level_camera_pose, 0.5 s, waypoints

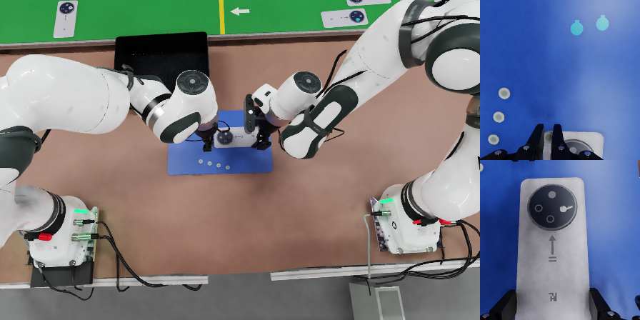R 50 1020 416, -34 94 -1, -5 0 100, 73. L -97 985 383, 2 100 -1, -5 1 100, 12. Camera 1029, 0 95 31, 100 0 0
R513755354466594499495500600073 L476746346502600499495501600012

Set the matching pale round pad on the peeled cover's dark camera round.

R512755354466594498495500600060 L485746356499600500496500600001
